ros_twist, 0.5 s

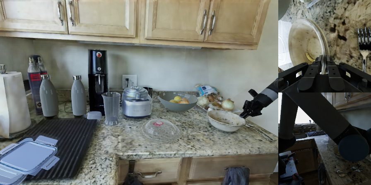R 520 -239 84, 27 55 -79, -33 -72 -62, 9. Camera 106 666 431, 87 -41 -29, -41 -91 5

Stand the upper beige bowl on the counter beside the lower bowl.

twist: {linear: {x: -0.002, y: -0.005, z: 0.057}, angular: {x: -0.14, y: 0.06, z: 0.00}}
gripper: {position: 0.008}
